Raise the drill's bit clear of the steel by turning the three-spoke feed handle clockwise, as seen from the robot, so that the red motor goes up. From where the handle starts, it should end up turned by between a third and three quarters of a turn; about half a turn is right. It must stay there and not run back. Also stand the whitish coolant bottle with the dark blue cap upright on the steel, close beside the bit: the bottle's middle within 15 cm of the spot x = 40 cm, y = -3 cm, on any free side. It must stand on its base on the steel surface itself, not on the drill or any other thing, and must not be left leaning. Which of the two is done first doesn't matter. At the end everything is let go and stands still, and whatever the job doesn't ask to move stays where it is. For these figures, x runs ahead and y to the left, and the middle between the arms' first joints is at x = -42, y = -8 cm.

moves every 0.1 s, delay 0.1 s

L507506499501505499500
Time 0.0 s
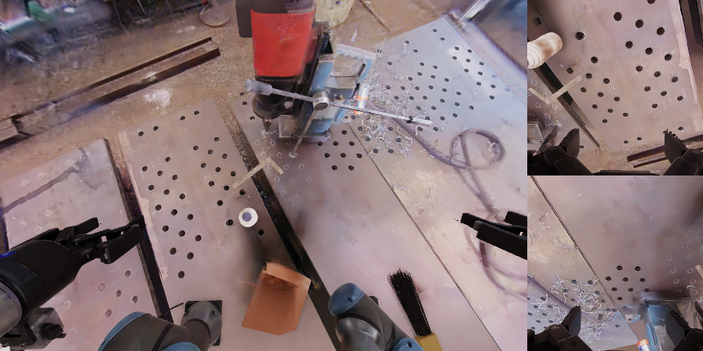C576 R606591251499588547400499499088 L423593249500589546400501498087

L514511499503509498500
L527522498505518497500
L535527498507522496500
L541532497507526495500
L541531496508526495500
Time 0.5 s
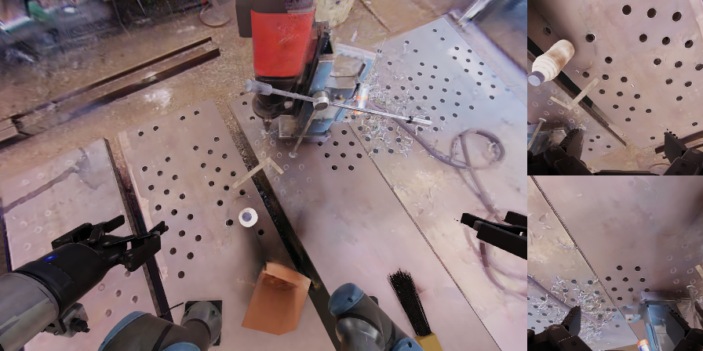C576 R606591251499588547400499499088 L433601249514585550402504520087

L540531496507526495500
L539532496508526495500
L540532497507525495500
L540533496508525496500
L540532497507525496500
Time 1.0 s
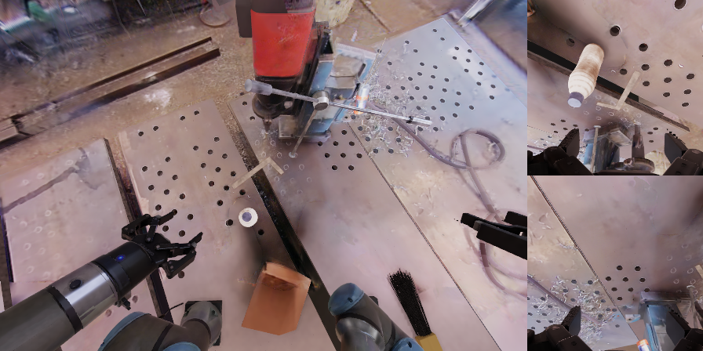C576 R606591251499588547400499499088 L449614247539578550416507554087

L540533497507526495500
L539534499507526495500
L537535500507526495500
L531531502507523496500
L525527504505519497500
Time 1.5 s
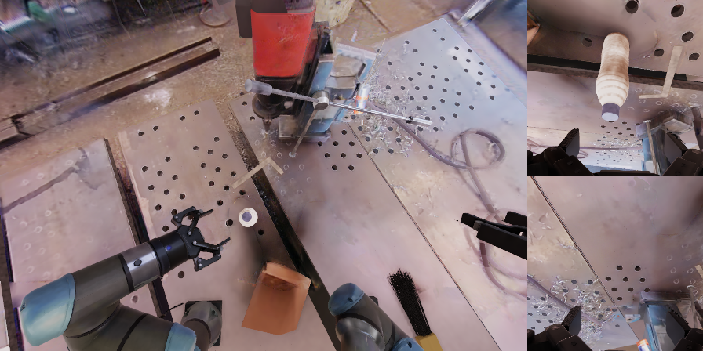C576 R606591251499588547400499499088 L469630246564568536448503586087

L517520504504513498500
L513515504502510498500
L506508502501505499500
L502503501
hold
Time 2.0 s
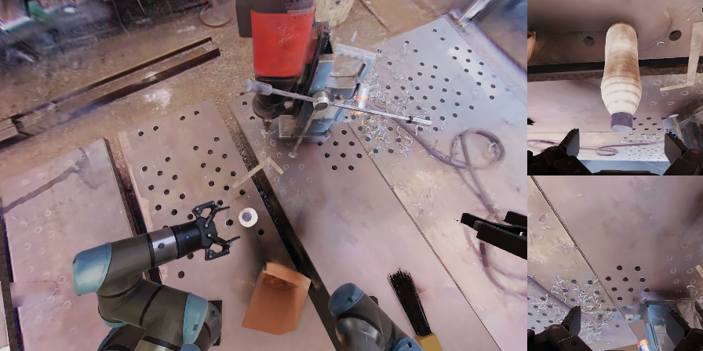C576 R606591251499588547400499499088 L475637247571564527464500593087

hold
hold
hold
L507506502500500500482
L514512505500500500482
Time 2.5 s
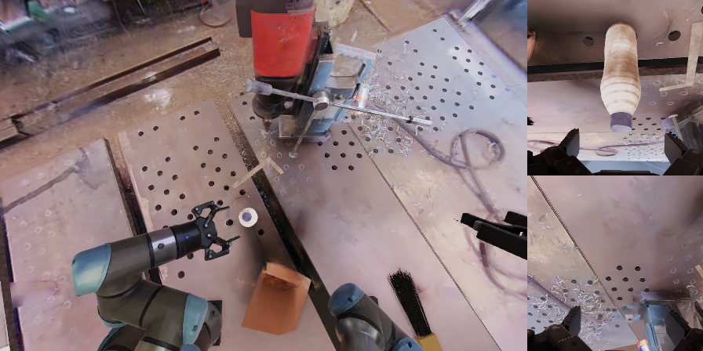C576 R606591251499588547400499499088 L475637248571564527464500593087

L523522507500500500483
L526525508
L522523506500500500490
L516517505500500500490
L508508502500500500460
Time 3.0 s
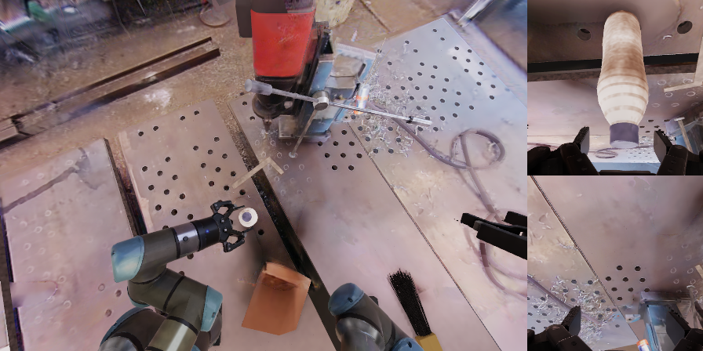C576 R606591251499588547400499499088 L485645251571564528464500593064

L504504501499500500460
L500501500499500500460
L500501500500500500460
L500501500500500500471
L500501500500500500477
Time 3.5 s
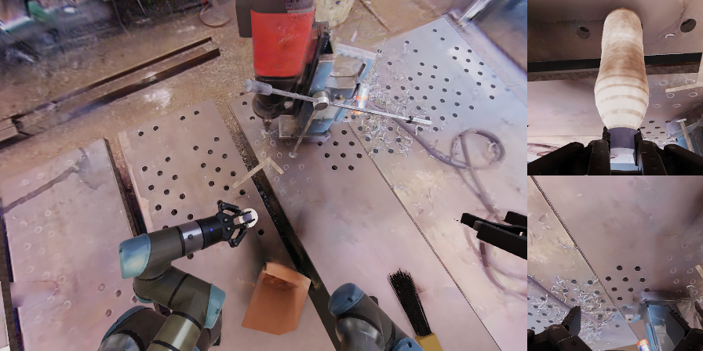C576 R606591251499588547400499499088 L486646251572564528464500593023

L500501500499500500477
L500501499500500500477
hold
hold
hold
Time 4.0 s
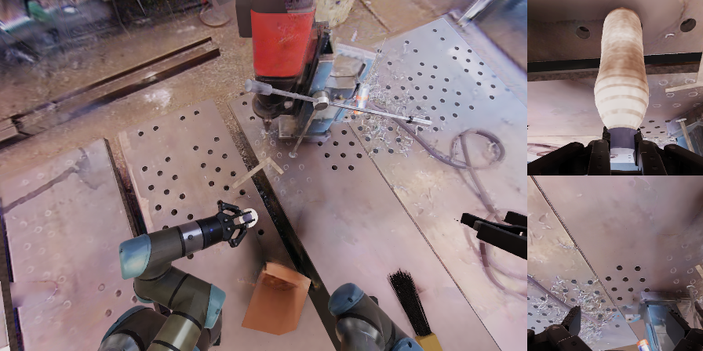C576 R606591251499588547400499499088 L486647251572564528464500593023

hold
L500494500
L500488500
L500479500
L500474500
L500481500
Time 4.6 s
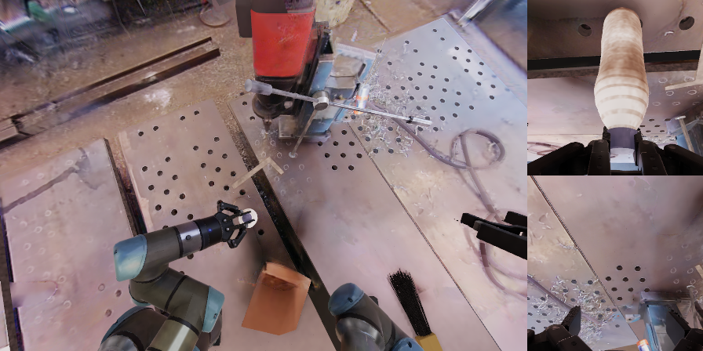C576 R606591251499588547400499499088 L486644251571565527464500593023

L500490500
hold
hold
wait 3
R494500503501499499472 L498499508
R489499506503498498472 L495499516
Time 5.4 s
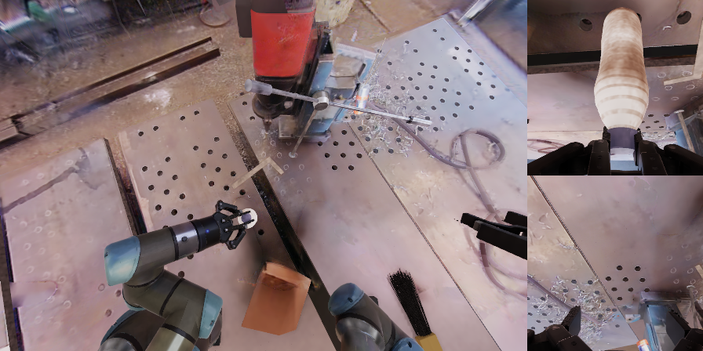C576 R605591251499588547400499499087 L486639251572564528464500593023

R478498512505495495473 L488500532
R472497516507494494491 L484501542499498500490
R462497521509492492500 L477501557
R459497523510491492500 L475501564500497500490
R456497525511490491500 L472501570500497500490
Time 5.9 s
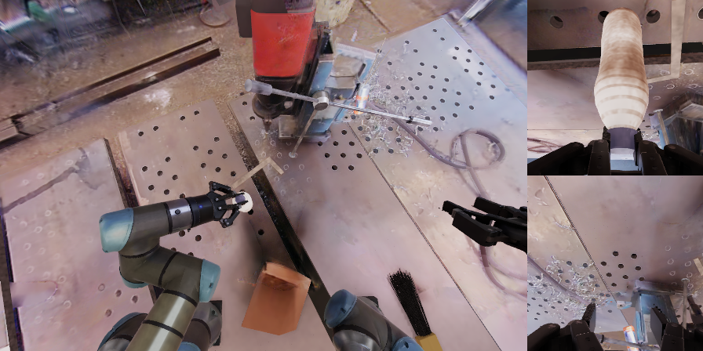C576 R594589258502583556401509490060 L479638268571564529462500593023

R456497525511491491500 L473502569500497500490
R456497525511491491500 L473502570500497499490
R455497525511491491500 L473501569
R456497525510490491500 L473501570500497500490
R455498525510490492500 L473501570
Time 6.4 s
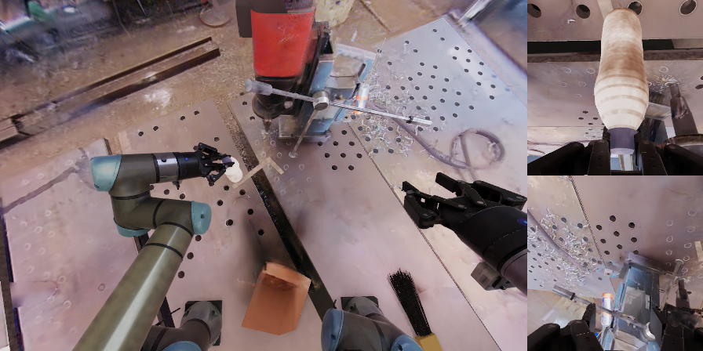C576 R574588269504571570406525479060 L467638300570563532458500591023

R456497524510491492500 L473502570499497500490
R456498524511491491500 L472502569
R456497524511491491500 L473502569499497499490
R456498525511490491500 L474503570500497500490
R455497525511490491500 L484504572500497500490
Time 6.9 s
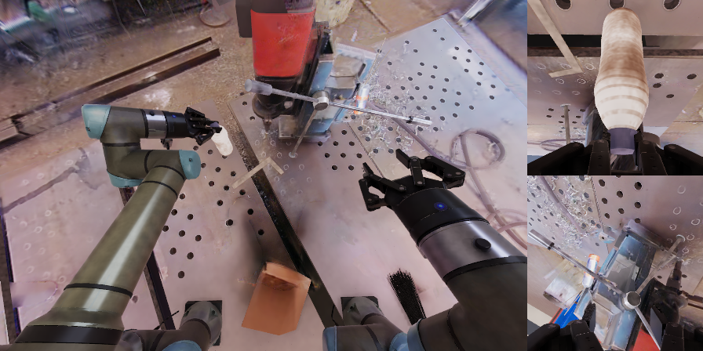C576 R554586281501558581414542471060 L455638332569563535455500589023

R455497525511491491500 L493505573500497500490
R455496525511491491500 L514508569
R456496525511491491500 L529511564499497499490
R456495525511490491500 L544512550
R455496525510491491500 L545512540500497500490
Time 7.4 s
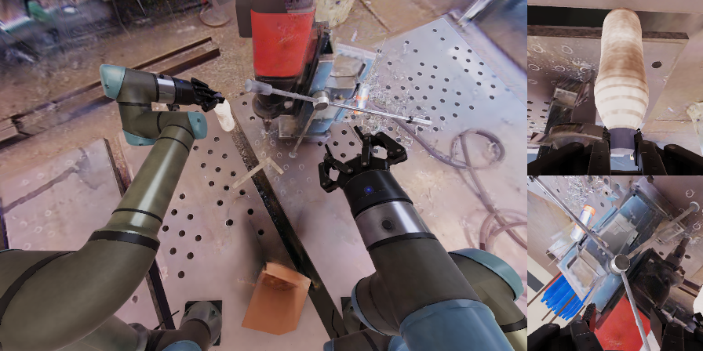C576 R534584292496544590426559468060 L459640363568563538451500587023

R455496525511491491500 L542510527
R455496525511491491500 L536509523
R461497521510491492500 L527507517
R466497518508493493500 L523506514499499500490
R476498513505495495500 L512509507
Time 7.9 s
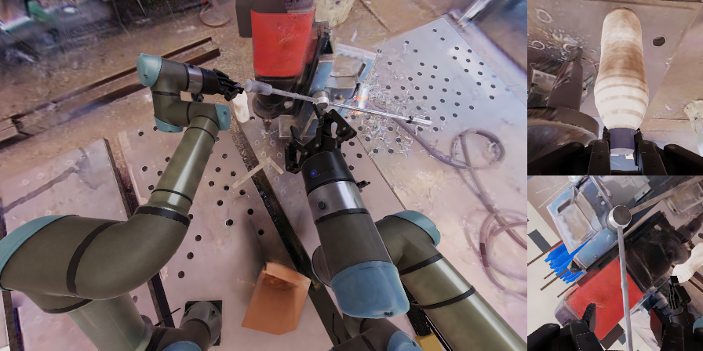C576 R515583303488530595439573469060 L475643374567563540449499586023

R482498510504496496500 L506511503
R492499505502498498500 L501513500
R495500502 L501512500
L501509499
L500506499
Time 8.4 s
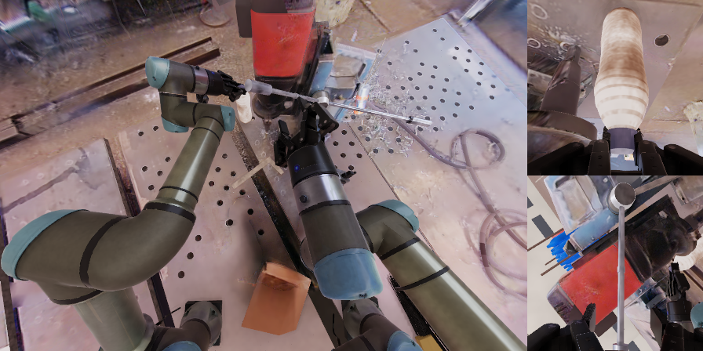C576 R510582306485526595444577470060 L477646376567563540449500586023

L500504499
L500503500
L501503500
L501503500
L500503500
L500503500
R499501507500500500480 L500502500500500500537
R497503515500500501480 L500502500500500500537
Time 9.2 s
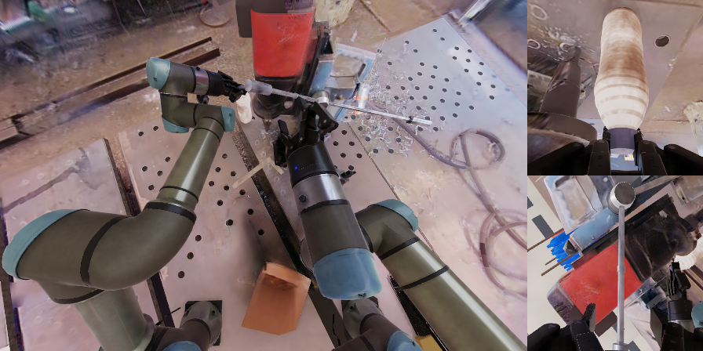C576 R509582306485526595444577470060 L477647376567563540449500586023

R495506526500500501481 L500502500500500500537
R494509532 L500502500500500500528
R494509533 L495496496500500500516
R494508531 L489490493
R495506523500500500474 L478479487
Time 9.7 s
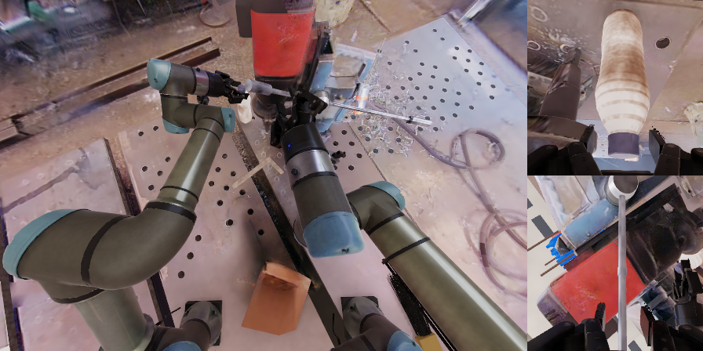C576 R507585317485526595443577470040 L477648376567563540449500586060

R496505518500500501474 L470471484
R498503509500500501475 L460467478500500499527
R500501504500500500492 L454466475500500499527
R502498500500501501500 L448468473501500500527
R504497500499501502500 L446470474501500500514
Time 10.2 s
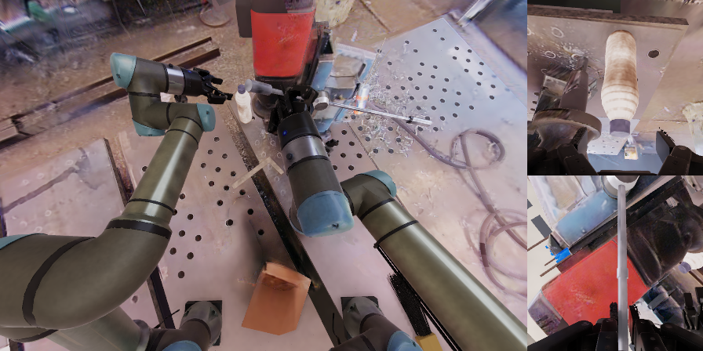C576 R506587324485526595443576470014 L460636367567563539449501586079

R508492500499502507500 L445473474
R512488500498502509500 L445474474
R521481500498504515500 L452478477
R527477500498505518500 L458480481
R539474501497508525500 L471485487
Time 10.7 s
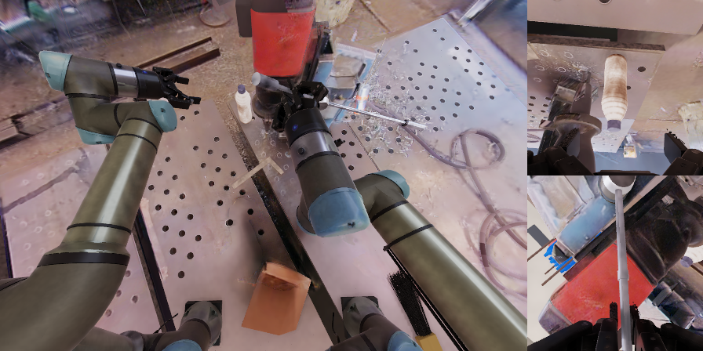C576 R509584324484527595434569470014 L439627356567563540449501586087

R545475501496509529500 L478488489
R553477501495510533500 L489492494
R554482501494510534500 L494494497
R556489501494510535500 L499496500
R556494501494510535500 L500496500
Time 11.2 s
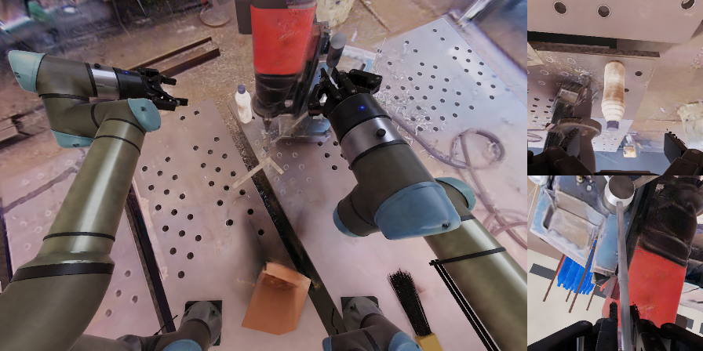C576 R528574324484526595408531477014 L430623352567563540449501586087

R556501501495510536500 L500497500
R556506501494510536500 L500497500
R555513501493511537500 L500498500
R554518501493511537500 L500498500
R551524501493511537500
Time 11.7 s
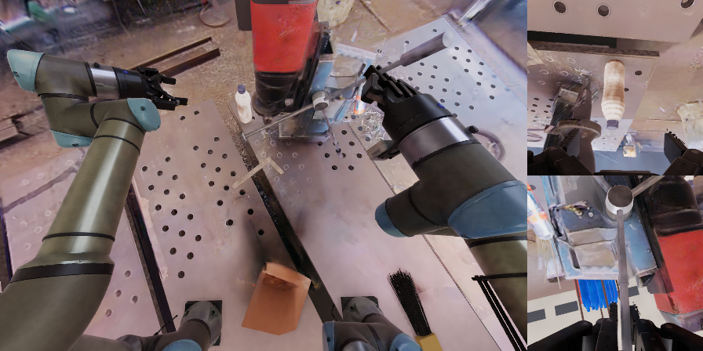C576 R552574324484525595404474491014 L430623353567563540449501586087

R549528501494511537500
R545534501493511537500
R542538501493511537500
R538544501493510536500
R534547501493510536500
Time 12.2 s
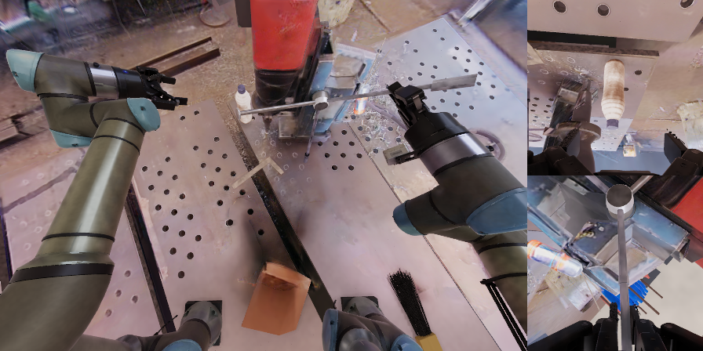C576 R573588325485525596439422511014 L430623353567562540449500586087

R528551501493510535500
R523553501493510535500
R517555501494509534500
R513557500494509534500
R506558500494509533500
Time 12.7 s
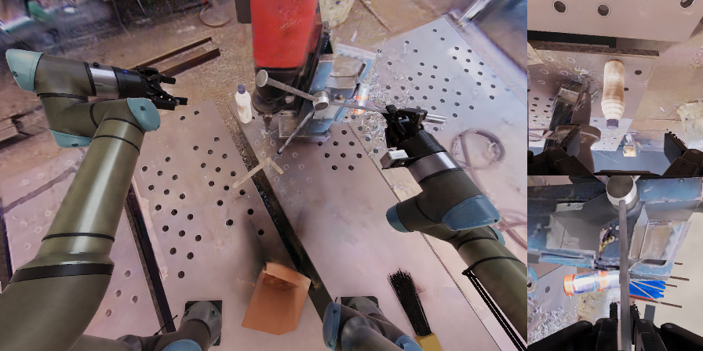C576 R584609325485525596491403524014 L430623353567562540449500586087

R501558499493509532500
R494557499493508532500
R489556499494508531500
R482555499494508531500
R478553499494508530500
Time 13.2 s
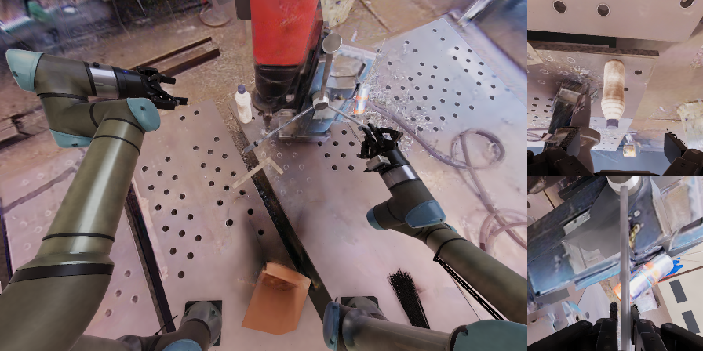C576 R583633325485525596541414529014 L430623353567562540449500586087

R476546498494507527500
R476539498495506524500
R480528498496504517500
R483522499497503513500
R491512499498501506500
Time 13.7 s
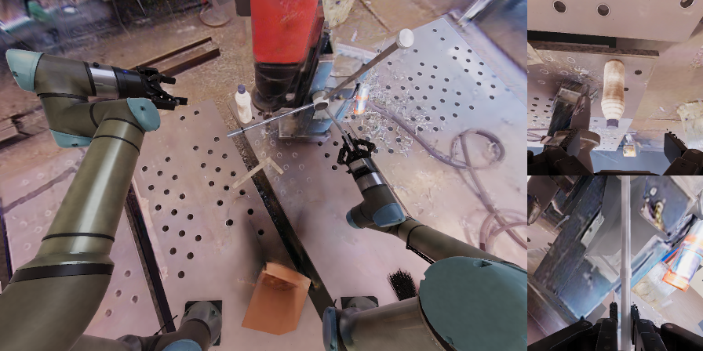C576 R574649325486525596572437528014 L430623353567562540449500586087

R495507499499500503500
R499503499
R499503499
R499503499
R499503499
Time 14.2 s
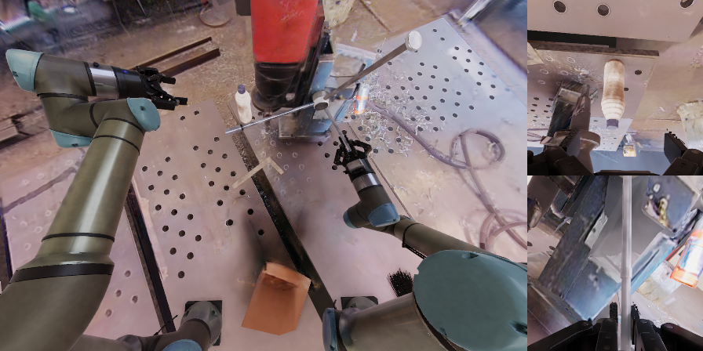C576 R572651325485525596575439527014 L430623353567562540449500586087

R499503499
R499503499
R499502497499500501540
R499502496499500501540
R501498486499500501540
R503492478500500500540
R507485460500500500540
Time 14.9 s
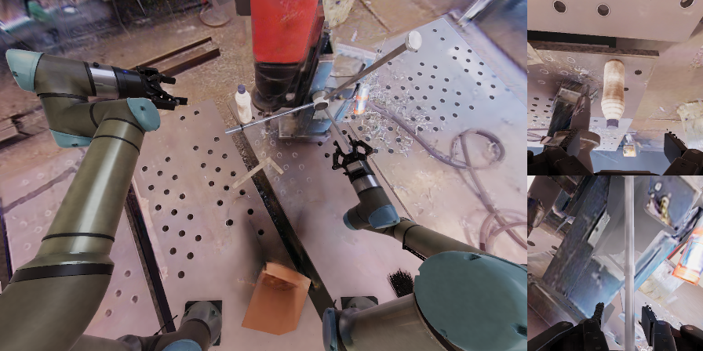C576 R572652323485526595575440528042 L430623353567562540449500586087

R508483450500500500532
R509483449500500500519
R507485457500500499505
R505489470
R503491477
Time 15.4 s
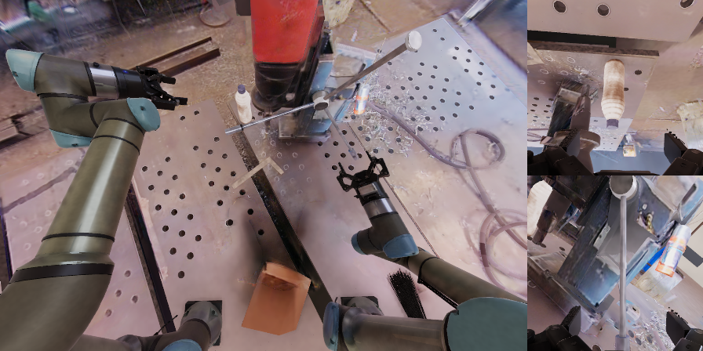C576 R575645303485526595575440528087 L430623353567562540449500586087

R502496489
R501498494
hold
hold
hold
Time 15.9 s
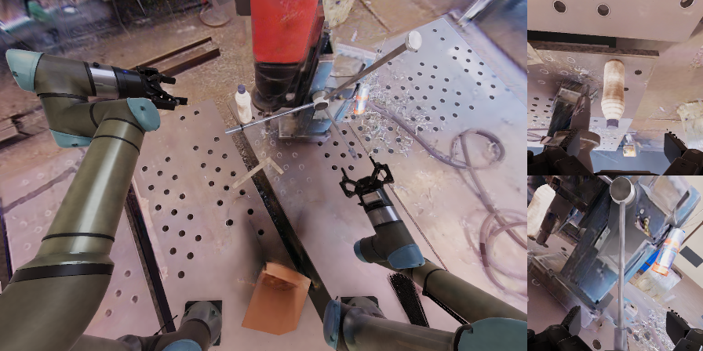C576 R576643298485526595575440528087 L430623353567562540449500586087

hold
hold
hold
hold
hold
